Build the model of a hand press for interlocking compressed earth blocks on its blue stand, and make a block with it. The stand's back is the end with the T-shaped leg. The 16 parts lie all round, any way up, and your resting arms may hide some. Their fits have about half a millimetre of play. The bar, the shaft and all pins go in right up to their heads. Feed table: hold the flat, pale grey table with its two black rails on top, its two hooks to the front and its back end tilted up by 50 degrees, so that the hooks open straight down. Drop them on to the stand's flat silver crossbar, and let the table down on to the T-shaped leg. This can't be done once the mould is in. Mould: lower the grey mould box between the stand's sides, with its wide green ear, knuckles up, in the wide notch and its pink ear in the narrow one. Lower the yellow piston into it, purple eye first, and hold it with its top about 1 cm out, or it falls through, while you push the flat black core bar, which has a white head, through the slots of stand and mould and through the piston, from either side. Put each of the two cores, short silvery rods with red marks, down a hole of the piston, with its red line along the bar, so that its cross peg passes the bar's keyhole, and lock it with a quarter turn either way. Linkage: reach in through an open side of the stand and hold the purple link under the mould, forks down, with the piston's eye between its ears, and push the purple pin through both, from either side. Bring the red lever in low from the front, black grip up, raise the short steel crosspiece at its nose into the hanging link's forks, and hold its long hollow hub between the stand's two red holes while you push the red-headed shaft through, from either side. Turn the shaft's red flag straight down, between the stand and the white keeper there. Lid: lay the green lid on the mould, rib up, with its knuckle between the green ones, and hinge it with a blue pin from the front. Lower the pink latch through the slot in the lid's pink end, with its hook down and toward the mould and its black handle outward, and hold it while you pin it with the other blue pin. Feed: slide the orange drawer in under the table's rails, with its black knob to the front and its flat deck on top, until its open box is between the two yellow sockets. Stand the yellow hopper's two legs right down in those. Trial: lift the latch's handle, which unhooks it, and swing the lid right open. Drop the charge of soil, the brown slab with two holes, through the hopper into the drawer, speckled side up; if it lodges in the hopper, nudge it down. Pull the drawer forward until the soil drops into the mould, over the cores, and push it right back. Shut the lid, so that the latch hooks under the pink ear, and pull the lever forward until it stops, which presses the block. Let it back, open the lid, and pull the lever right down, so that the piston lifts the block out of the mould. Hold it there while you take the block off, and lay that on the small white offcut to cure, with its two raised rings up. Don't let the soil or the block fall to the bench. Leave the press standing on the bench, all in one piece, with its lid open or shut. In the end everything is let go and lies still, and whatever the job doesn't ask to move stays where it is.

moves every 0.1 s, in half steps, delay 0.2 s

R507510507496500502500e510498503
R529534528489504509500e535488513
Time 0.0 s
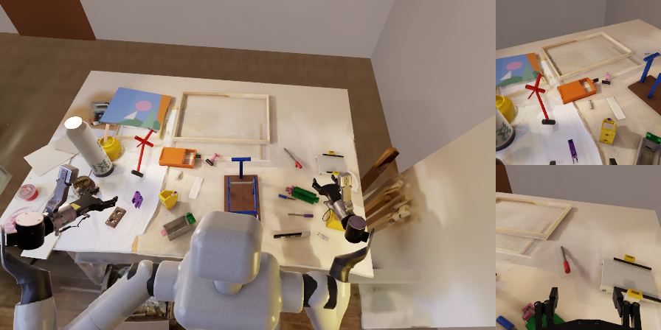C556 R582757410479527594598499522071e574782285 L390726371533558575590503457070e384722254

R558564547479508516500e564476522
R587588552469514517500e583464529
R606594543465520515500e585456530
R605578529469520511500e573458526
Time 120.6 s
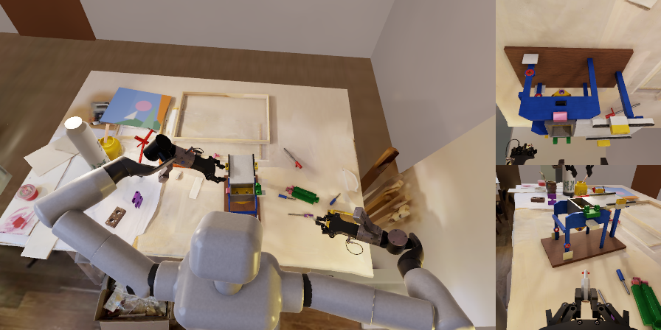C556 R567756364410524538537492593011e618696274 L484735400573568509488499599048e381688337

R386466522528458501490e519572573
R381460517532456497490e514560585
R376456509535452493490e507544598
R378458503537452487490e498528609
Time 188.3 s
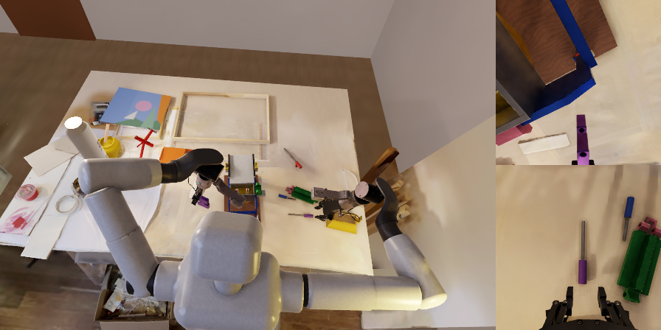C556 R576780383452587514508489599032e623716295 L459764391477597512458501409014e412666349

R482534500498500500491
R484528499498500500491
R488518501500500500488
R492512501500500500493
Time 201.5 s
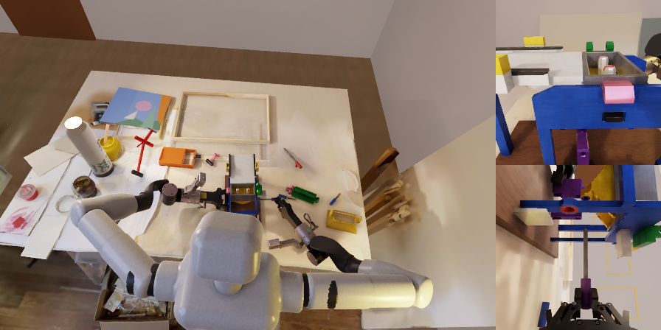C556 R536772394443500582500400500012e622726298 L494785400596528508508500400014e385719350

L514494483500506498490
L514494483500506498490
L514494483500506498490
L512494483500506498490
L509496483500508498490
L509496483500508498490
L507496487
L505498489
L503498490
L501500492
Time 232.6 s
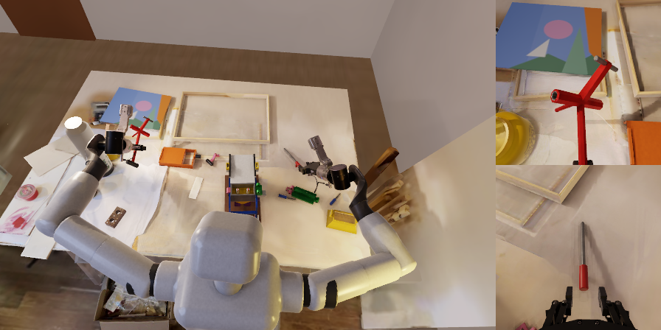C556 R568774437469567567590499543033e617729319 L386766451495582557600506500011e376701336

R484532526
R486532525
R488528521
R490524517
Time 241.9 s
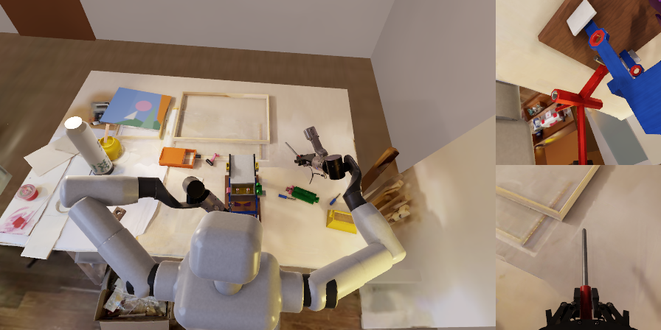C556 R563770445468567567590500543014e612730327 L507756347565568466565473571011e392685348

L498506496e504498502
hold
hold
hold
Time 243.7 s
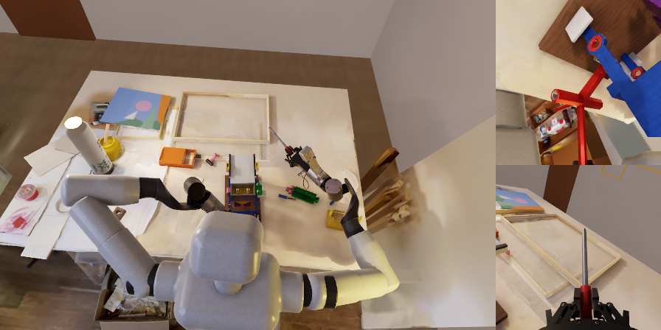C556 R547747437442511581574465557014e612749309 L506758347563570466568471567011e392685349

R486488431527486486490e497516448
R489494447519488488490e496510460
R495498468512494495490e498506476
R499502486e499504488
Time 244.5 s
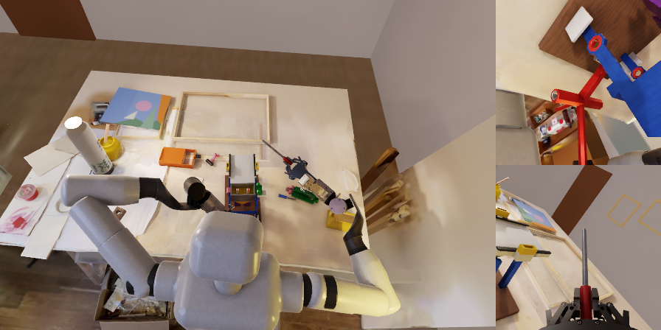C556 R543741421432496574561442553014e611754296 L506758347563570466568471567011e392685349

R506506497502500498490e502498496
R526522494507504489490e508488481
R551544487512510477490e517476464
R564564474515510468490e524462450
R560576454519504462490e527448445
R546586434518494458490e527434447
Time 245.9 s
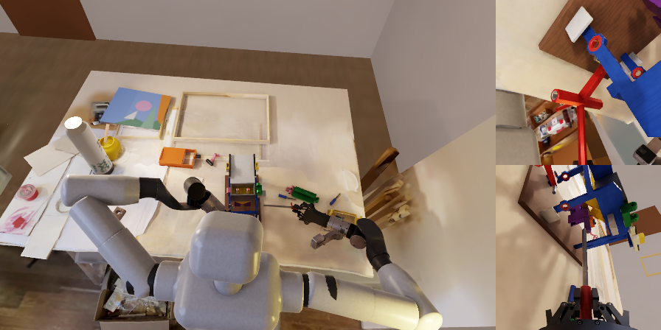C556 R552774382414519547502409542014e621726282 L506758347563570466568471567011e392685349

R500506496
hold
hold
hold
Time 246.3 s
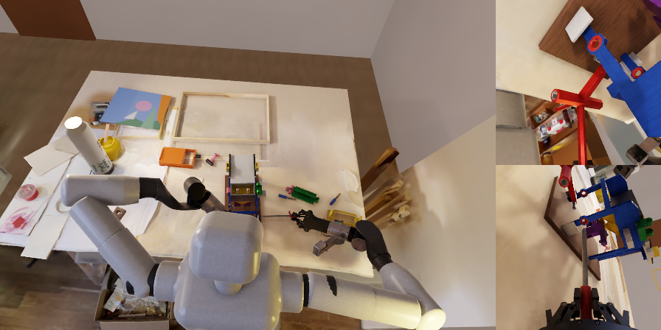C556 R551777377411522541498410544014e622723283 L506758347563570466568471567011e392685349

hold
L500502504
L499506510
L500512518
L498516522
L499512514
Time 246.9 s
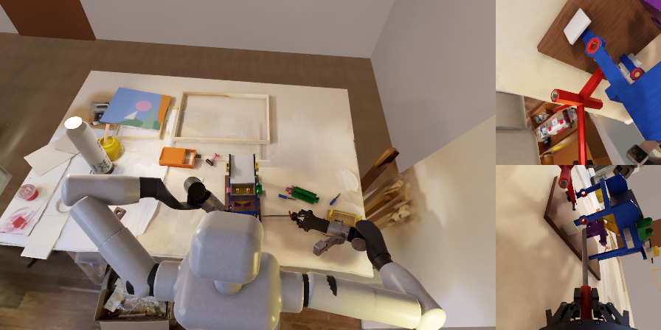C556 R551777377412522541498410544014e622723283 L506759348563570466569471567011e393685349

L499510514
L499512516
L497510516
L497508516
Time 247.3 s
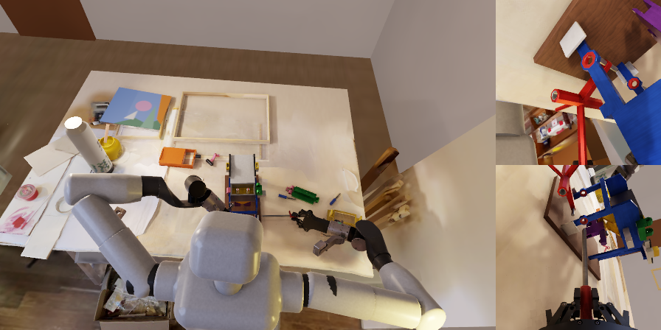C556 R551777377412522541498410544014e622723283 L506761351563570466569471567011e393686350

L500504518
L500504518
L499502512
L499502512
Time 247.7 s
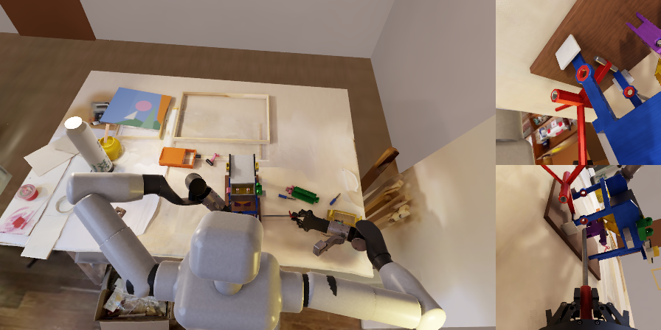C556 R551777377412522541498410544014e622723283 L506762354563570466569471567011e394686351

L499502512
L499502514
L499502514
L499502512
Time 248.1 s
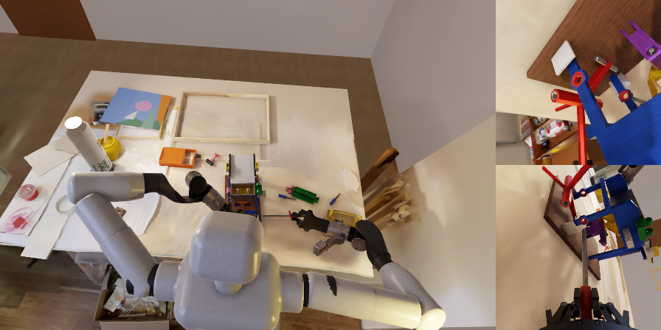C556 R551777377412522541498410544014e622723283 L506762356563570466569471567011e395687352

L499500510
L499500510
L499500510
L499502510
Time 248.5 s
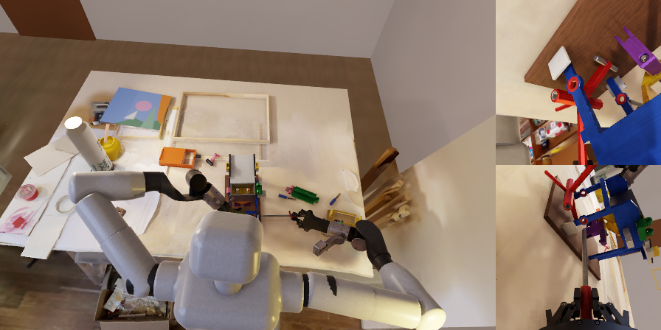C556 R551777377412522541498410544014e622723283 L505762358562571466569471567011e395687352

L499502510
L499500510
L499500508
L501500506
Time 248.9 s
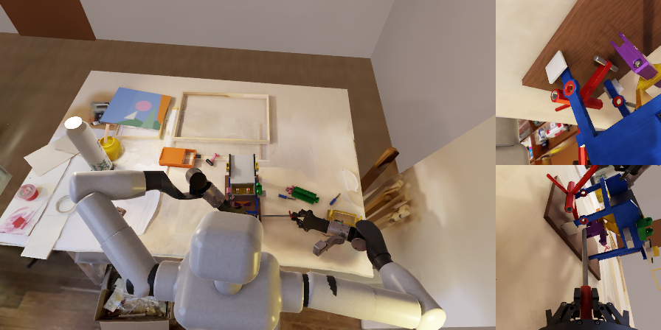C556 R551777377412522541498410544014e622723283 L505762359562570466569471567011e395687353

L501502508
L501500508
L499500510
L499500508
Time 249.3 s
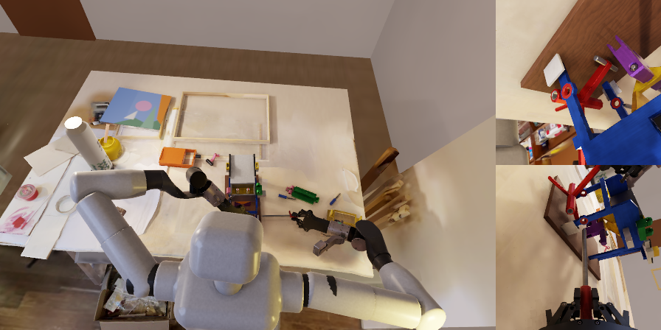C556 R551777377412522541498410544014e622723283 L505763360562571466569471567011e396687353

L501500506
hold
hold
hold
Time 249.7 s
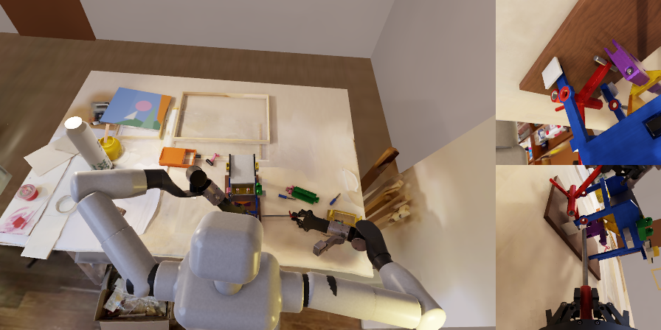C556 R551777377412522541498410544014e622723283 L505763361562571467569471567011e396687353

hold
L500500504
L501498506
L501498506
L501500506
L501500506
L501500508
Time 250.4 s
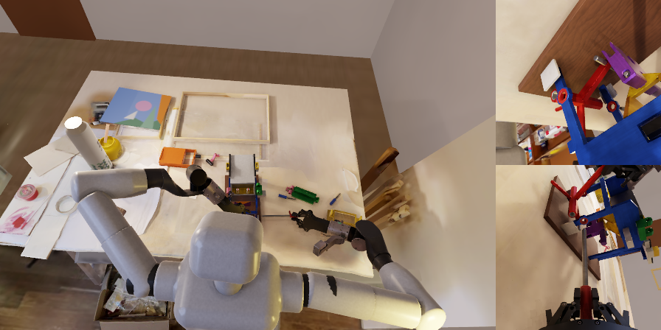C556 R551777377412522541498410544014e622723283 L505763362562571466568471567011e396687354

L501500508
L501500508
L501498506
L501498506
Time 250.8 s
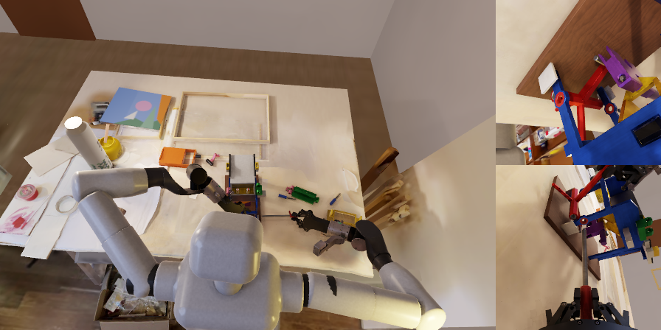C556 R551777377412522541498410544014e622723283 L505763364562571466568471567011e397687354

L499500506
L499500508
L499500508
L501500508
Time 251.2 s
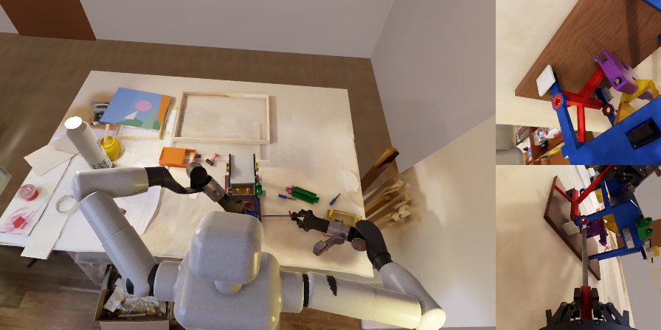C556 R551777377412522541498410544014e622723283 L505763365563570466568471567011e397688354

L501500506
L501500506
L501500506
L501500508
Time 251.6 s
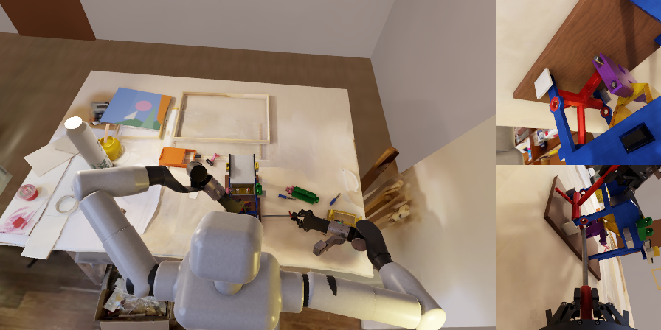C556 R551777377412522541498410544014e622723283 L505763366562571466568471567011e397688355

L500500504
hold
hold
hold
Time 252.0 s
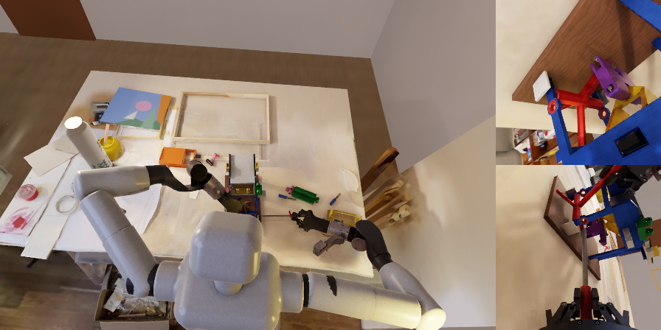C556 R551777377412522541498410544014e622723283 L505763367562571466568471567011e398688355

L500496500
L500494500
L500492500
L500492502
L500492502
L500490502
L500490502
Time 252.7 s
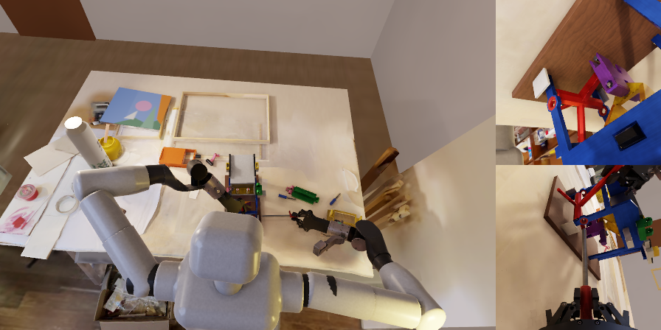C556 R551777377412522541498410544014e622723283 L505762367562570466569471567011e398687355

L500490500
L500490500
L500490500502498500490
L500494500
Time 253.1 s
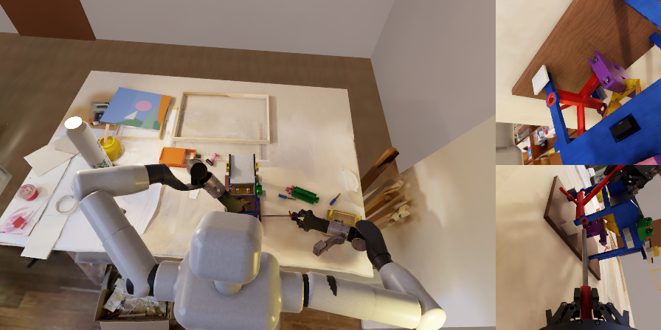C556 R551777377412522541498410544014e622723283 L505760367562571466569471567011e397687354

L500494498504500500490
L498494498
L498494500
hold
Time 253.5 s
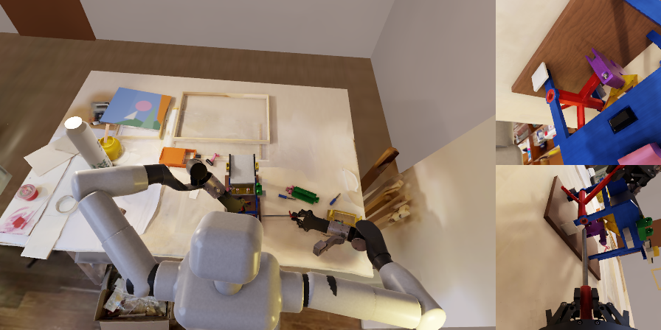C556 R551777377412522541498410544014e622723283 L505759366562571467569471567011e397686354

hold
hold
hold
hold
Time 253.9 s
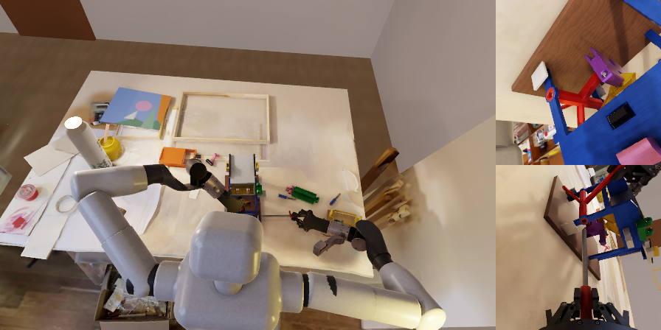C556 R551777377412522541498410544014e622723283 L505759366562571468568470566011e397686353

hold
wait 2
R496500498
R492500499
R488500499
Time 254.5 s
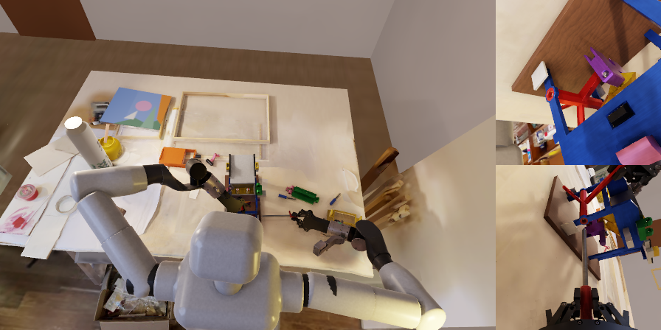C556 R551777377412522541498410544014e622723283 L505759366562571468568470566011e397686353

R486500499
R484498499
R484498497
R486500497
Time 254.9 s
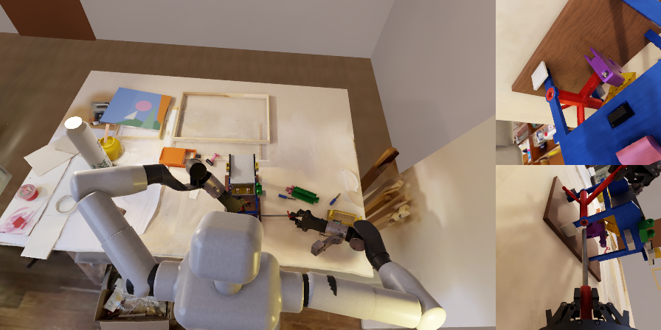C556 R550777377412522541498410544014e622723284 L505759366562571468568470567011e397686353

R492500499e503488508
Re503488508
hold
R500504496
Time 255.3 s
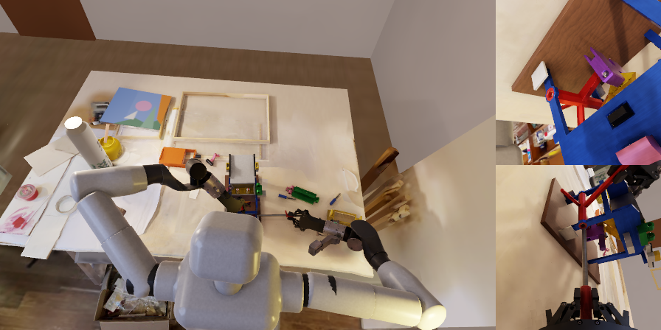C556 R547776378412522542499410543014e622722285 L505759366562571468568470567011e397686353

R500502496
hold
hold
R498502496
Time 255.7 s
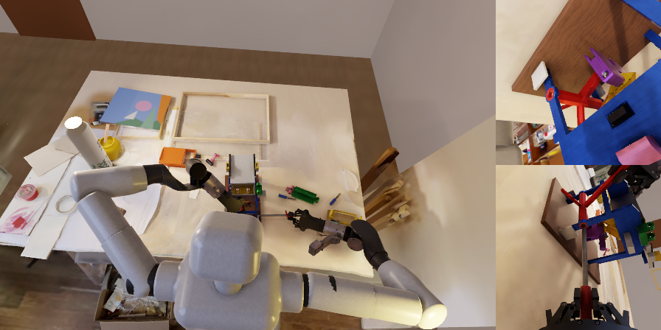C556 R548776378412522542498410544014e622721285 L505759366562571468568470567011e397686353

R498502496
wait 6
R498500500
hold
R496498500
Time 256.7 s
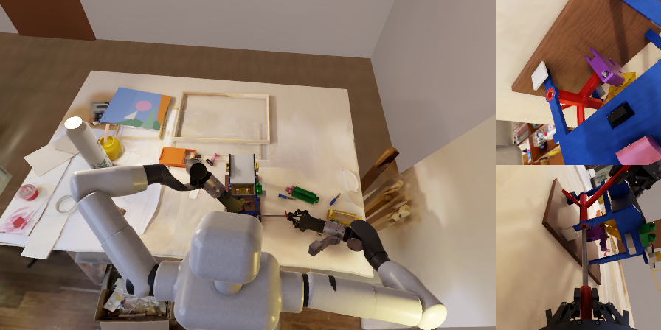C556 R547777377412522541498410544014e622721285 L505759366562571468568470566011e397686353

R492498501
R488500501
R488502501
R490498501
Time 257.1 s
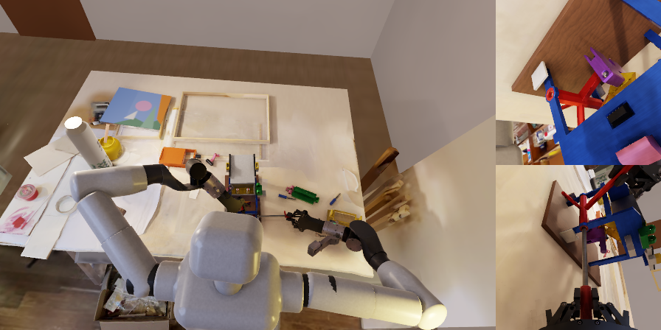C556 R546777377412522541498410544014e622721285 L505759366562571468568470566011e397686353

R488498501
R486500501
R486500499
R488500499
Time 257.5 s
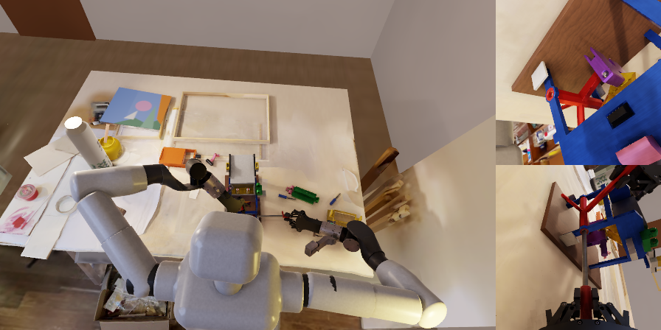C556 R544777377412522541499410544014e623721286 L505759366562571468568470566011e397686353

R486500499
R486500501
R486500501
R486500501
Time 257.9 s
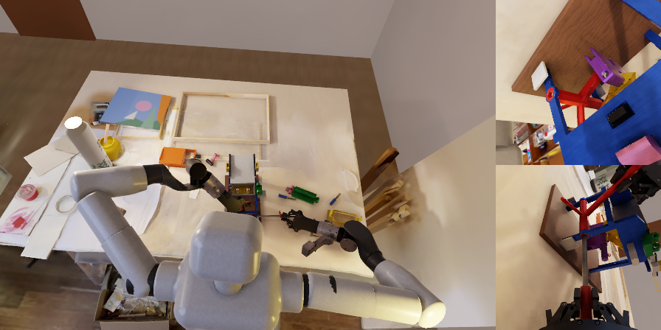C556 R541777377412522541498410544014e622722286 L505759367562571468568470566011e397686353

R488500499
R488500499
R486500499
R486500501
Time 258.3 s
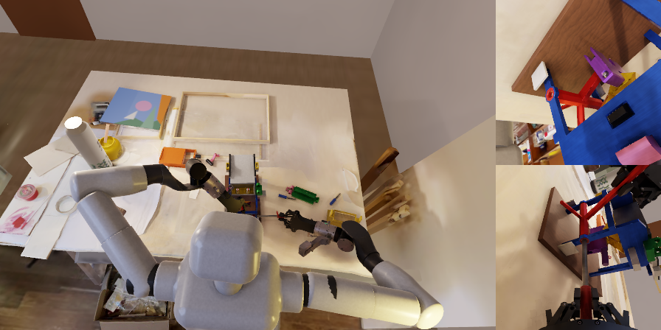C556 R538777377412522541498410544013e622724285 L505759367562571468568470566011e397686353

R488500501
R488500501
R488500499
R486500499
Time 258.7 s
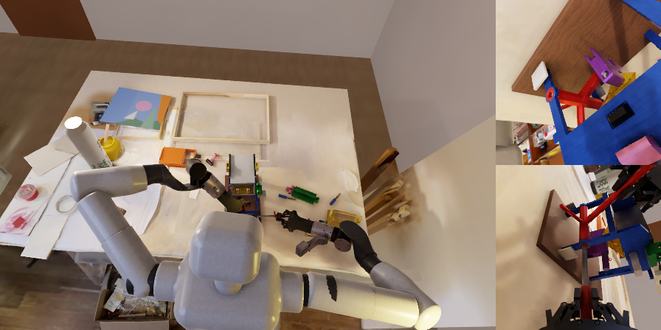C556 R536777377411522541498410544013e622726285 L505759367562571468568470566011e397686353

R486500499
R486500501
R486500501
R486500499
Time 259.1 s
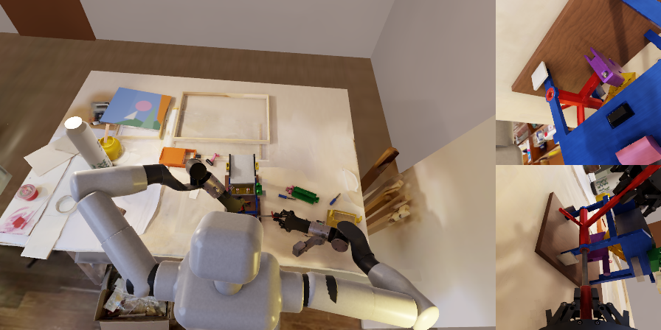C556 R533777376412522541498410544013e621728284 L505759367562571468568470567011e397686353

R488500499
R488500499
R486500499
R486500501
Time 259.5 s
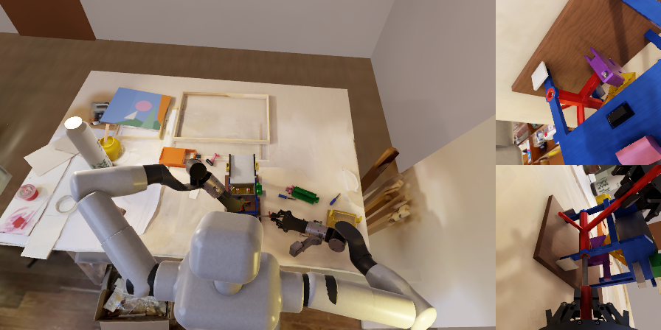C556 R530777376412522541498410544013e621731284 L505759367562571468568470567011e397686353

R486500501
R486500499
R488500499
R488500499
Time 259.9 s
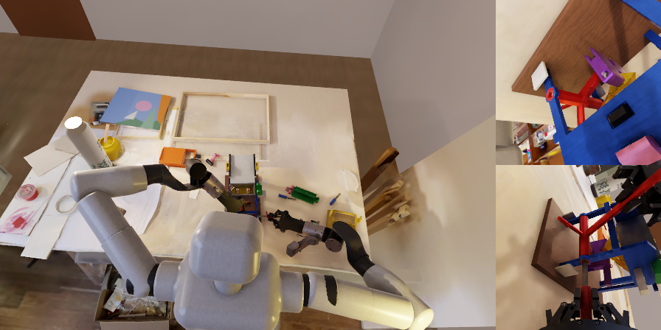C556 R528777376412522541498410544013e620733284 L505759367562571468568470567011e397686353

R486500499
R486500499
R486500501
R486500499
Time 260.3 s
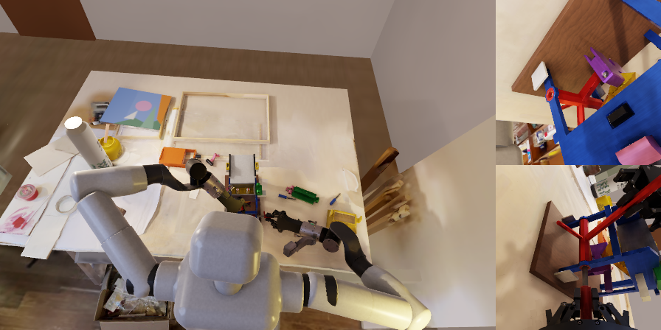C556 R525777376412522541498410544014e619735284 L505759367562571468568470567011e397686353

R486500499
R486500499
R486500499
R488500501
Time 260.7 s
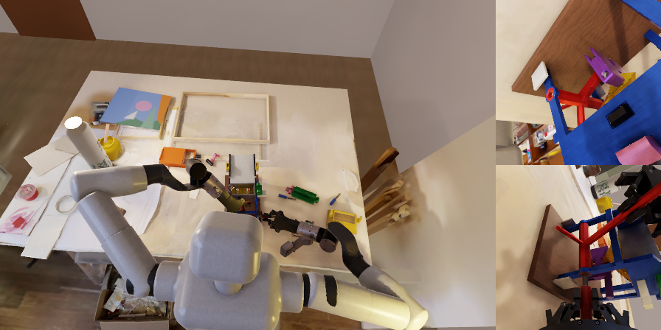C556 R523777376412522541498410544014e619737284 L505759367562571468568470567011e397686353

R486500501
R486500499
R488500499
R488500501
